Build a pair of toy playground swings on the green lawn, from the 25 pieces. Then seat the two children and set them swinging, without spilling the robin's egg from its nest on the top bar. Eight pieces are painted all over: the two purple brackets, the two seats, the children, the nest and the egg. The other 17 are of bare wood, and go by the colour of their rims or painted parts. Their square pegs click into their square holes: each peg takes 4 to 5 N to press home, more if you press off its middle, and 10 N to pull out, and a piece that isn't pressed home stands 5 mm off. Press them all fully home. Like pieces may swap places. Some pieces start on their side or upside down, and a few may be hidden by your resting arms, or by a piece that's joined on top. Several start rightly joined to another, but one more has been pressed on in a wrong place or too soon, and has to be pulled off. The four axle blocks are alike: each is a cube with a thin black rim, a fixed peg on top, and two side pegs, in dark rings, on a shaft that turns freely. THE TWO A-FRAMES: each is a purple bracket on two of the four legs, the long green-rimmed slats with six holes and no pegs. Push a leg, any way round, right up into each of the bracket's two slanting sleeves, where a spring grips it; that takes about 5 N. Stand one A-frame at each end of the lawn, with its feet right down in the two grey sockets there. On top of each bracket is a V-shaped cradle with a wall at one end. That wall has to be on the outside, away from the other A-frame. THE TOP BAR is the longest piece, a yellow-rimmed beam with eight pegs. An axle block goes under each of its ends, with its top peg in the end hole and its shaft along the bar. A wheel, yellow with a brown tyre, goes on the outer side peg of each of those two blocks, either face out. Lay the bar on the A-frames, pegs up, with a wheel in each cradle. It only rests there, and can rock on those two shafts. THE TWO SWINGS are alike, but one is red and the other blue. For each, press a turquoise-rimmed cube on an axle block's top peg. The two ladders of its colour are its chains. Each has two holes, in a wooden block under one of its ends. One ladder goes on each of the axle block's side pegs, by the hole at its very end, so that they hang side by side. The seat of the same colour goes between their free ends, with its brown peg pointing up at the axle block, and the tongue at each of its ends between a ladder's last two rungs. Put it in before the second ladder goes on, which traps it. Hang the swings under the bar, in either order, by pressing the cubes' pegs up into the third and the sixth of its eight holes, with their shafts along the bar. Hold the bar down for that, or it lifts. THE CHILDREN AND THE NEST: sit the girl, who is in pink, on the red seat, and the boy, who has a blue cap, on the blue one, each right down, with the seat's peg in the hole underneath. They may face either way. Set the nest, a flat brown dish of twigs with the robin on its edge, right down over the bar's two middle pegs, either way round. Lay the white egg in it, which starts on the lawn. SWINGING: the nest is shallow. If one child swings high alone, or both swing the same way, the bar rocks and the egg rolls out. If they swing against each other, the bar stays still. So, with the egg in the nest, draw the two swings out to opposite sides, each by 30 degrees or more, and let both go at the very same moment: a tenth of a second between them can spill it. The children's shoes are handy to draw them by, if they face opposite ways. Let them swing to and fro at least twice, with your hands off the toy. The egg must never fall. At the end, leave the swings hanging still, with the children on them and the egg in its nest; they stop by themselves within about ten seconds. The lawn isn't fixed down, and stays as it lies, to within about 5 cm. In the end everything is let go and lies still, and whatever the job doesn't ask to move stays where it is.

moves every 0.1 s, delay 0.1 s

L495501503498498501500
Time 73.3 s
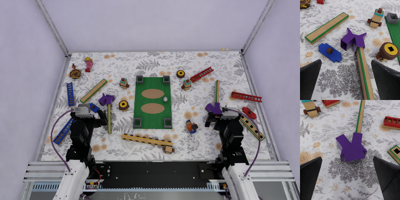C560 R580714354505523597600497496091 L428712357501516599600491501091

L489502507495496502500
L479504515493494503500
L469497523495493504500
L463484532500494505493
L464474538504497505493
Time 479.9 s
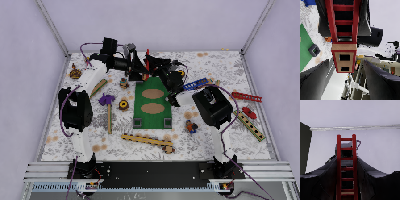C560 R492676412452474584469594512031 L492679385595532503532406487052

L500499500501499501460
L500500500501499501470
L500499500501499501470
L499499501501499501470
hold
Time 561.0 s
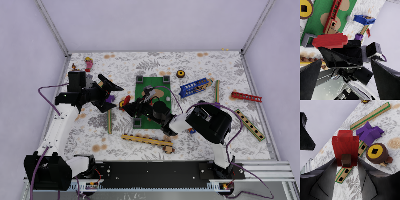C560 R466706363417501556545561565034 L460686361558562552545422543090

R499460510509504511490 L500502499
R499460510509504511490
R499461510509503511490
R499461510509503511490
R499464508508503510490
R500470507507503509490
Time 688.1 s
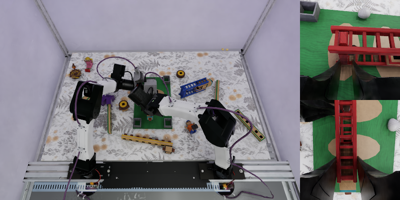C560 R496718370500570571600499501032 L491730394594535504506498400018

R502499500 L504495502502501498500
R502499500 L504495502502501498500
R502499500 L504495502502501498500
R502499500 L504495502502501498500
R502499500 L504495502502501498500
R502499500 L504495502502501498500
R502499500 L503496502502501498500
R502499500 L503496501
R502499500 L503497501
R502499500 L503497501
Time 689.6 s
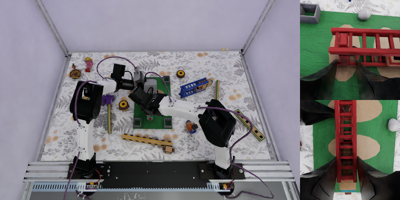C560 R496718370500570571600499501032 L492729395594534504505499400033

R503499500 L505498499
R503499500 L505498498
R503499500 L496495499
R503499500 L488493500
R503497500499501500522 L475489499500499499500
R503496500499501500522 L464484499500496500500
R503495500499501500521 L460478496500489501500
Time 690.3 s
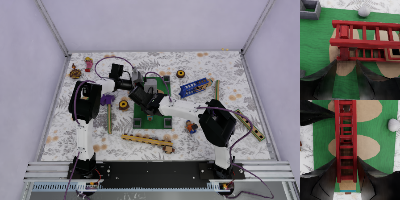C560 R497719371500571570600499501051 L486728396594534506508498400033

R500494500 L460477489498484502500
R497493499 L462482481496479504500
R496492500 L462486485495475505500
R494486496 L460488488495472506500
R493480492 L458489489495471506500
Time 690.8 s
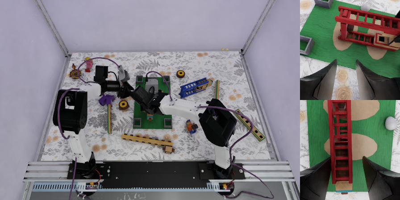C560 R499720370501573569600498501053 L471718388590537525529495404033

R493479493503500501500 L468494495496477506500
R493468491504500502500 L468495494496477506500
R491457488505500503500 L466497491495476506500
R490456489505500504500 L470503489494479505500
R491451492502501504500 L467498488494478505500
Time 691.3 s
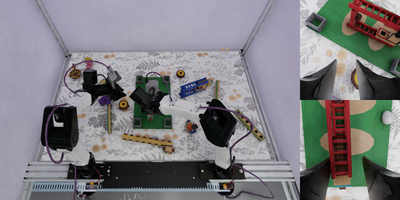C560 R499718367503575566600495501053 L460712383579541546552495415033

R495450496498502504500 L465497486493476505500
R496457497497502504500 L469505485491479504500
R497465495492501503500 L466503482491477504500
R500473494486500501500 L464503482490476504500
R500477496488501501500 L469509483490479504500
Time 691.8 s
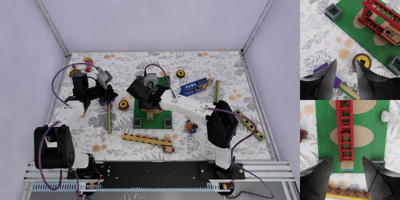C560 R497705365501579561600498501053 L450705378566544561570496428033

R499489496485500501509 L465506481490477504500
R500502490481499499509 L463506479490475504500
R498503491484499499507 L468510481490478504500
R497510493483499500500 L466507480490476504500
R498516492482499501500 L464506479489475504500
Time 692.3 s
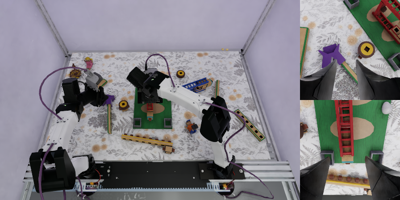C560 R498705365501590544600498500062 L440700372549548573584497446033

R496511494486499501500 L469511483489478503500
R495510495488499501500 L466508481490476504500
R494505495490498501500 L467506482490476504500
R493499496493498502500 L469507485491479503500
R494496498497498502500 L470503487492478503500
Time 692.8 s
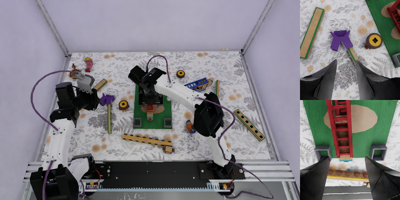C560 R498712364501596527600499499062 L430698365530555578594496467033

R496494499 L472501490493479503500
R496492499 L473499491494480504500
R496492500 L475495494496482504500
R496492500 L477494496497483504500
R497492500 L480495497497483504500
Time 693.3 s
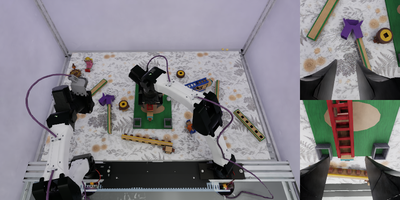C560 R498712363501597525600500498062 L424698360515560578599496484033

R497492501 L481495498497484504500
R497492501 L482494498497484504500
R497492501 L483494499498485504500
R497492501 L485494499498484504500
R497492501 L486495500498483504500
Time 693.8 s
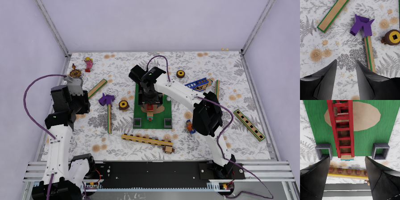C560 R498712363501597525600500499062 L420697358503564577600498498033

R497492501 L488495501499486504500
R497494501 L489495503500489504500
R498496500 L490496503500491503500
R499498500 L492496504500493503500
R499498500 L493495505501495503500
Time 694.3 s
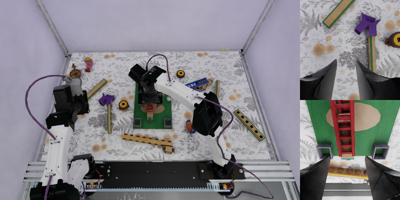C560 R497711364500597525600500500062 L419697357496565576600499506033

R499498500 L494495505501496503500
R498498500 L494495505501496502500
R498498500 L494495505501496502500
R498498500 L494495505501496503500
R499498500 L494495506501496503500
R499498500 L494495506501496503500
R499498500 L494495506502496502500
R499498501 L494495505501496502500
R499498501 L495496505501496502500
R499498501 L495496505501496503500
R499498501 L494495506501496503500
R500498501 L494496506501496503500
L494495506501496502500
L494496506501496502500
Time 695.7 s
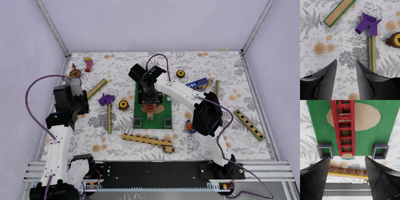C560 R497711364500597526600500500062 L419697357495565575600499507033

L494496506501497502500
L495496506501497503500
L494496506501497503500
L494496505501497503500
L494496505501496503500
L494496506501497503500
L494496506501497503500
R498506499 L494496506501496503500
R496513498500499500500 L494496506501497503500
R496521500 L494496506501497503500
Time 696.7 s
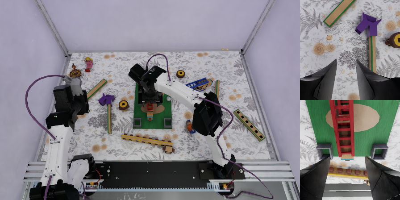C560 R497711364500596527600500500062 L419697357495565575600499507033

R497527501 L494496505501497503500
R497527502 L494496506501497503500
R497523503 L494496506501497503500
R497520504 L494496506501496503500
R498519503 L494496506501497503500
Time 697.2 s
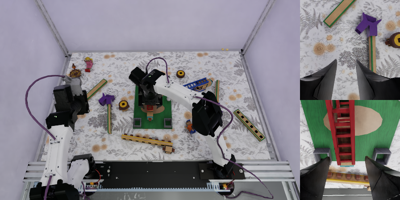C560 R497717365500596527600500500062 L419697357495565575600499507033

R498520502 L494496506501496503500
R499521502 L494496506501497503500
R499519501 L494496506501497503500
R500519501 L494496505501497503500
R500520500 L494496505501496503500
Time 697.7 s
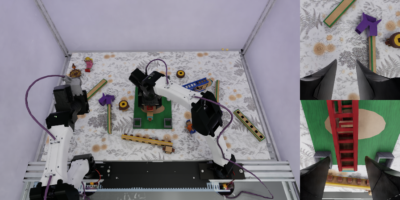C560 R496719365499596528600501501062 L419697357495565575600499507033

R500519500 L494496506501496503500
R500517499 L494496506501497503500
R500515499 L494496506501497502500
R501514499 L494496506501497502500
R501514499 L494496505501497503500
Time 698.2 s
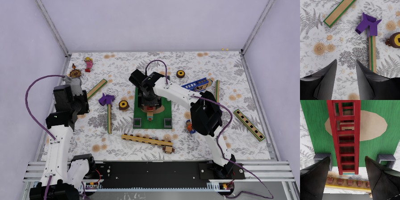C560 R496720366499596528600501501062 L419697357495565575600499507033

R501514498 L495496506501497503500
R501514498 L495496506501497503500
R501514498 L494496506501497503500
R501514498 L494496505501496503500
R501514498 L494496505501496503500
R501514498 L494496505501496503500
R501514498 L494496506501497502500
R501512498 L494496506501497502500
R500508499 L495496505501497502500
R500503500 L496496505501497502500
R499502500 L496496505502497502500
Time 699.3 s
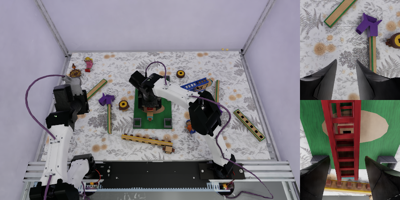C560 R496723365500596527600500501062 L419697357494566575600500508033

R500502499 L496496505502497502500
R500503499 L496496505502498502500
R500502499 L496496505502498502500
R500502499 L496497505501498502500
R500502499 L496496505502498502500
R500502499 L496496505502498502500
R500502499 L496496505502498502500
R500502499 L496496505502498502500
L496496505501498502500
L497496505
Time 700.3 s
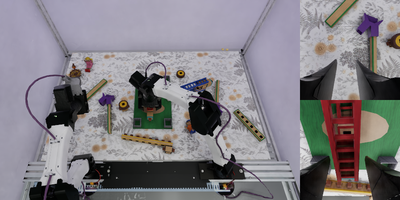C560 R497724365500596527600500501062 L418697357493566575600500509033

L498496505
R498500498500500500460 L499497504
R497500497500500500460 L499497504
R497500497500500500460 L499497504
R499500499500500500469 L499498504
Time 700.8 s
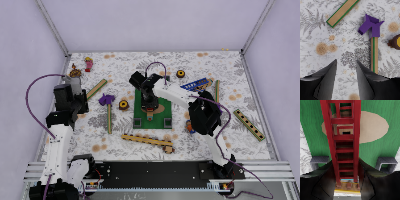C560 R497724365500596527600499501032 L418697358492566575600501509033

R499500499500500500469 L499497504
R499500499500500500469 L499497504
L499498503
L499497504
L499497504
L499497504
L499497504
L499497503
L499498503
L499498503
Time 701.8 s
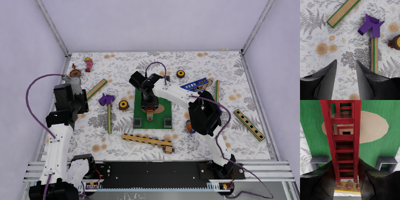C560 R497724365500596527600499501032 L418696358492566575600501510033

L499498503
L499498503
L499498503
L499498503
L499498502
L500498501
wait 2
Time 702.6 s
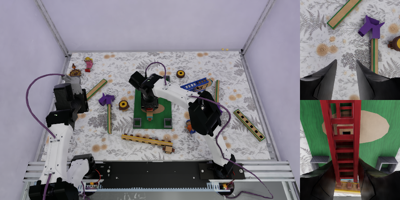C560 R496724365500596527600500501032 L417696358491565576599501510033

hold
R500492500
R500485499
R501471499
R501458500
R507446504501495501490
R515442505501490500490
R525448504500483499490
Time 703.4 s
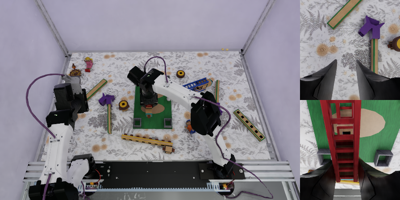C560 R495712366499596528600500505032 L418696358491565576599501510033

R530451503499477498490
R535454506500473499490
R536450507501471501490
R535450507502469504490
R533451507503468505490
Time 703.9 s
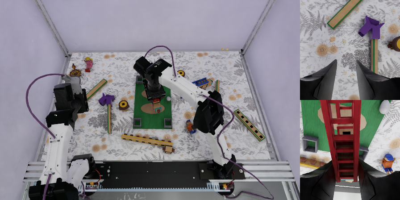C560 R506704368497597522595496532032 L418696358491565576599501510033

R533455507504468505490
R533460507504467505490
R534466507503467504490
R535470506503467504490
R536475505502467503490
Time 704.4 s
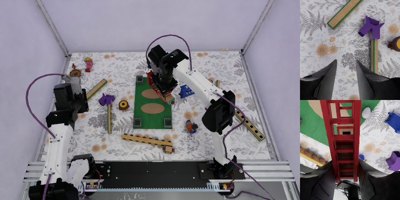C560 R518696373488597520579497562032 L418696358491565576599501510033

R536478504502467504490
R536481503502466504490
R536484503502466504490
R535486503503466504490
R534488503503466504490
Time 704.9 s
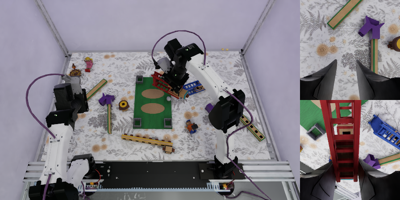C560 R532695377483598513553498585032 L418696358491565576599501510033

R533491502503466505490
R532493502503466505490
R531496502502466505490
R530498502503466505490
R529501502502466506490
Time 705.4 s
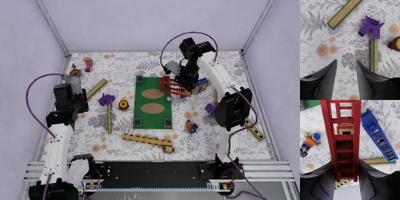C560 R545698381480598505520499598032 L418696358491565576599501510033

R529506501502466505490
R528508502502466506490
R526513502501466505490
R524518503501467506490
R522523503501467505490
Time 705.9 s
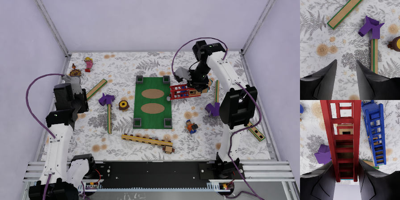C560 R557704383479598497484500599032 L418696358491565576599501510033

R519532503500469505490
R515534505500472505490
R510529506501477505490
R506524506502484505490
R504519504502490505490
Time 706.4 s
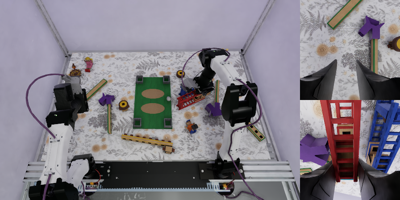C560 R563717384480597489455501589032 L418696358491565576599501510033

R503516503502495504490
R502511502501498504490
R502509501500499504490
R502508500500500504490
R502508499499500503490
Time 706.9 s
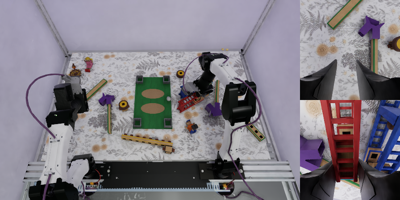C560 R564722385479597490451499587032 L418696358491565576599501510033

R502508498499500503490
R501508499499500503490
R501508498499500503490
R501507497499500503490
R502506496498500503490
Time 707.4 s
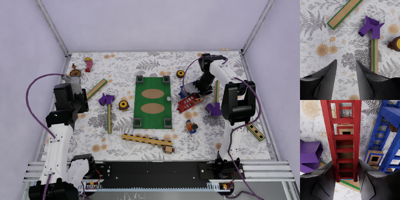C560 R564725385479597490451498587032 L418696358491565576599501510033

R502505496498500503490
R501503496498500503490
R501503496498500503490
R501503496498500503490
R501503496498500503490
R501503496498500503490
R501503496498500502490
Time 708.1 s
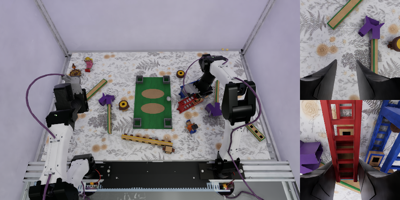C560 R564725385478597490451498587032 L418696358491565576599501510033

R500502497
R500502498
R500502498
R500502498
R500502498
R500502498
R500501498
R501500498499500501522
R501498498499500501522
R501498498499501501521
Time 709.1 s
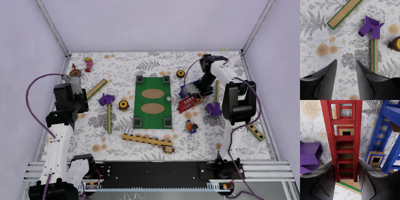C560 R564726385477597489451498587051 L418696358491565576599501510033

R500497499
R500495499
R499495499
R500488500
R502480500
R504467501
R505454503
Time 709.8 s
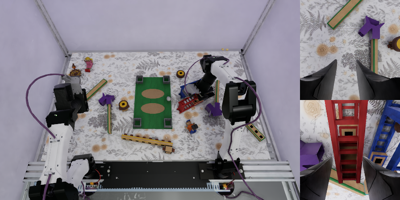C560 R565724385477597488451499587053 L418696358491565576599501510033

R504445501501502502500
R502443495499504503500
R491451481496507506500
R479459470495509509500
R471465461495512511500
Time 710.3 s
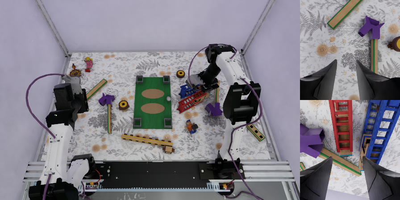C560 R565710386474596490454497589053 L418696358491565576599501510033

R475467467498511509500
R470469466500511509500
R465476466500511509500
R461483462499512510500
R468484476501510508500
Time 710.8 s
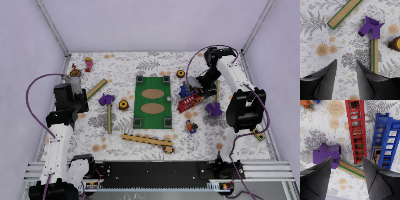C560 R557706372465593487464499593053 L418696358491565576599501510033

R468485479503511509500
R467488479503512509500
R462492471502512510500
R468488480503510509500
R467489482504510509500
